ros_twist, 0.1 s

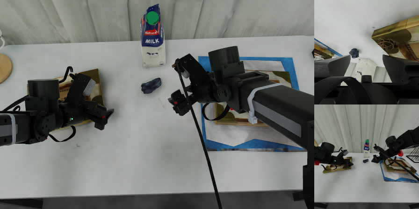R 481 -47 91, 32 57 -75, -67 70 25, 66. L 448 170 66, 50 -51 -70, 45 85 -29, 66. Camera 152 -5 702, 44 3 -90, 3 -100 -2

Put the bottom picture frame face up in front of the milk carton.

right_twist: {linear: {x: 0.002, y: 0.141, z: -0.003}, angular: {x: 0.09, y: -0.05, z: 0.13}}
right_gripper: {position: 0.065}
left_twist: {linear: {x: -0.006, y: 0.133, z: -0.010}, angular: {x: -0.02, y: 0.02, z: 0.13}}
left_gripper: {position: 0.065}
